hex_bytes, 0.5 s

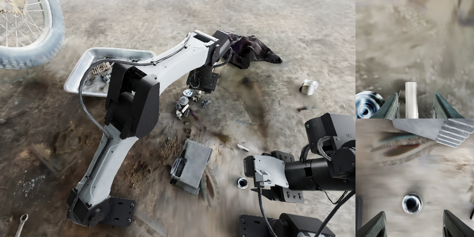R 176 452 51, -50 87 5, 8 -2 100, 53. L 67 530 394, 5 98 17, 95 1 -32, 34. Camera 562, -5 89 45, 100 5 0

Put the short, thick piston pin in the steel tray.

80080080080080080073B7DA7FB8968127DB803A4F
